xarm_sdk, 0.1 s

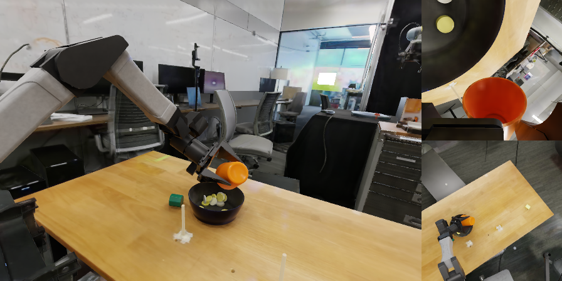R 509 -144 172, 34 -82 -46, 77 -4 63, 61. Camera 94 -414 401, 73 62 -29, 66 -75 6
arm.set_servo_cartesian([509.1, -143.9, 171.9, 125.8, 38.6, 46.5])
arm.set_gripper_position(703)

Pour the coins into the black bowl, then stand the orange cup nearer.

arm.set_servo_cartesian([507.2, -177.3, 186.1, 118.2, 12.7, 37.6])
arm.set_gripper_position(547)
